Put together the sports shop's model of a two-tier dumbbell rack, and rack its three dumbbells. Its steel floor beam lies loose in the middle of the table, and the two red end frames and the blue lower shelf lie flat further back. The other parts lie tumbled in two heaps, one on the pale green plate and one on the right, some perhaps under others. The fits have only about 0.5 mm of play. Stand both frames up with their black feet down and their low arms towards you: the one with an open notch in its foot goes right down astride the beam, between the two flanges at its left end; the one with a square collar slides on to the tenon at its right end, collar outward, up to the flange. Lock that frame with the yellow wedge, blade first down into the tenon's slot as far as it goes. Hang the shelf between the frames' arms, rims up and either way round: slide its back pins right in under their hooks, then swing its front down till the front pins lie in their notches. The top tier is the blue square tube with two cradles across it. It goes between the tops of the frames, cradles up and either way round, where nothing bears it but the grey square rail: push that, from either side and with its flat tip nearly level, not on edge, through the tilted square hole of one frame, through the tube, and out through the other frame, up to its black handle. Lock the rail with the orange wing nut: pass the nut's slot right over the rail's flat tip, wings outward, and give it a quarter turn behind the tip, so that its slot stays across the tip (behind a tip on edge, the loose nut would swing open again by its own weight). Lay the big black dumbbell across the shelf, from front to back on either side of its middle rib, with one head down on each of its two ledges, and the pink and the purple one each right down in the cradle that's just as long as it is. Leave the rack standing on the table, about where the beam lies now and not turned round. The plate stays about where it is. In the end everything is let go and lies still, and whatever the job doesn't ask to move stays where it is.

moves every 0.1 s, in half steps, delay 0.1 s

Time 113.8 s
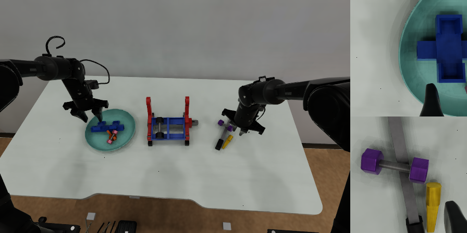C556 R560653334508600501579494439018 L426645349495599491600506506047

R490510503481504519500
R488508507487500517500
R490508509489500517500
R490506509489502515500
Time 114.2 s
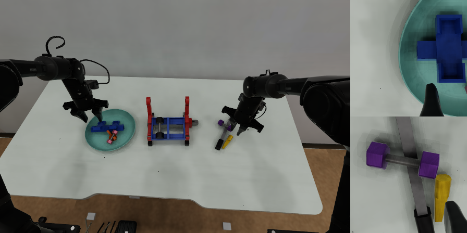C556 R558654335496599491578497437018 L426645349495599491600506506047

R496506504493502510500
R500506500496500504500
R502506498
R504506498
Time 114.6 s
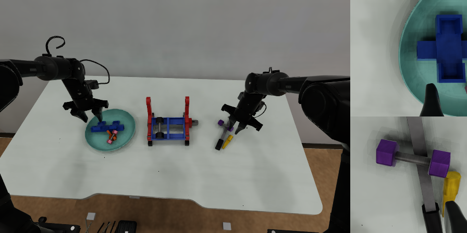C556 R556654336490599488577500437018 L426645349495599491600506506047

R504506498
R504506498
R504506498
R504504498
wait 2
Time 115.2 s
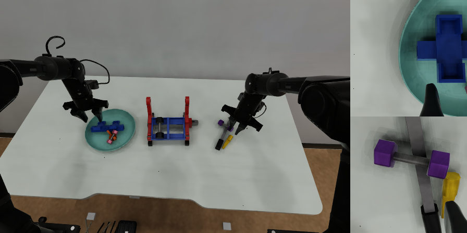C556 R557654335490599487578499437018 L426645349495599491600506506047

hold
R496522494498500500504
R491536490
R489544491
R490538493
R490530497
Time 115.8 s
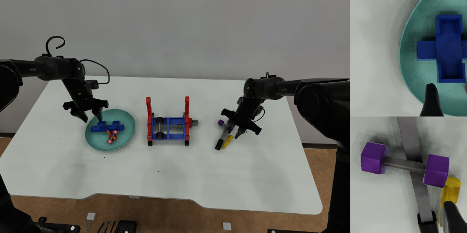C556 R557659334491598485577498437021 L426645349495599491600506506047

R490526499
R490522499
R490522499
R490520499
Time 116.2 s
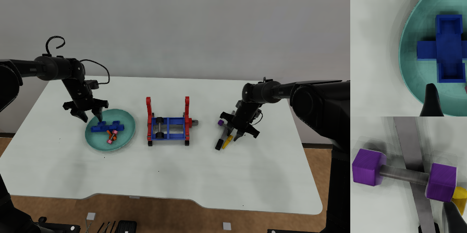C556 R557663333491599485577498436021 L426645349495599491600506506047

R490520499
R492520498
R492516496
R492508498
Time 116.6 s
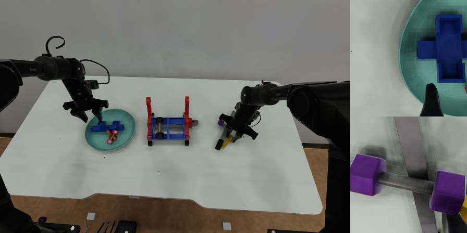C556 R557666333491599486577498436021 L426645349495599491600506506047

R492502500
R492502500
R492502500
R494502500
R496502498
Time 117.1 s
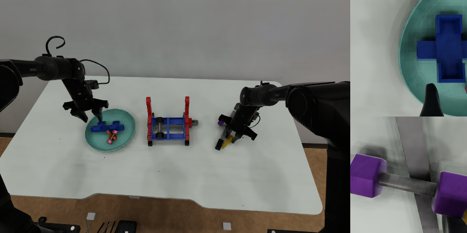C556 R556667333491599486577498437021 L426645349495599491600506506047

hold
hold
R500500500500500500479
R500500500500500500479
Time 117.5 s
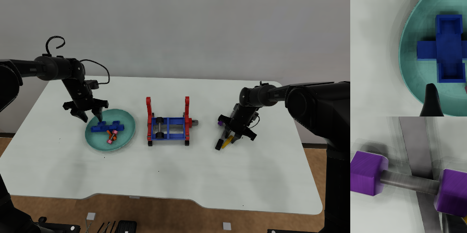C556 R556667333491599486577498437019 L426645349495599491600506506047

R500500500500500500485
R500498500500500500485
R500498500500500500485
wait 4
R502480500
R506460500
R515454483496496502490
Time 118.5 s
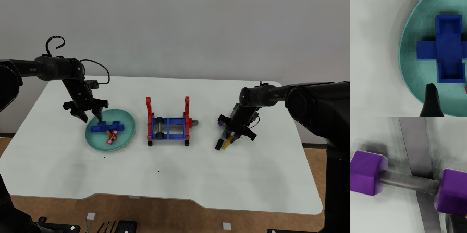C556 R556667333491599486577498437016 L426645349495599491600506506047

R520452469492492504490
R526462463490490507490
R523474473492494504490
R515492481496496504490
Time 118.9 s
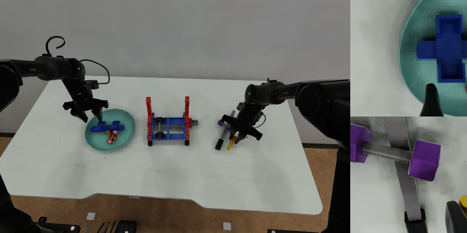C556 R558661329489598482580498440016 L426645349495599491600506506047

R511502487498496504490
R509508489
R510508493500498502490
R510510495500498502490
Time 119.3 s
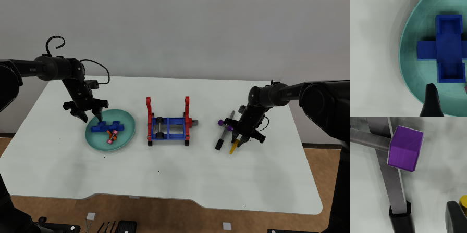C556 R559662326488597480582498443016 L426645349495599491600506506047

R510512493
R512514491498498502490
R512514491
R510510495
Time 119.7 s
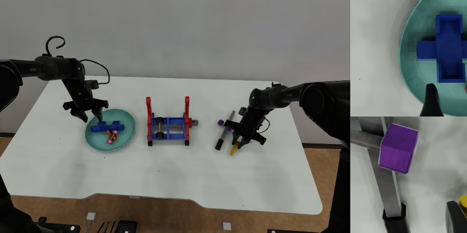C556 R560663325487597479583499444016 L426645349495599491600506506047

R506506498
R506502500
R506502500
R506500500
